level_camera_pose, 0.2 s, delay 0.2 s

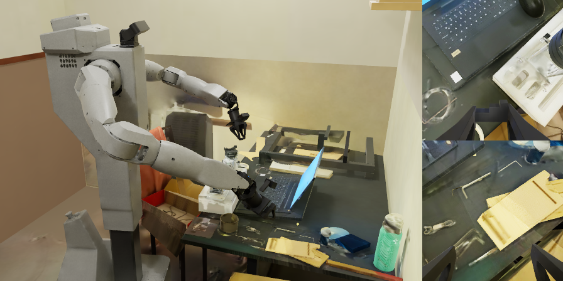R 209 776 1309, 52 78 34, 56 -1 -83, 74. L 161 694 1953, 28 81 -51, -87 -1 -49, 30. Camera 933, 0 34 94, 100 0 0
R552694577552578534556499417074 L540674738528581449413499451030

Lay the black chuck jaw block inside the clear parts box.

R552694577552579534556500417075 L538665730527579445410501456024
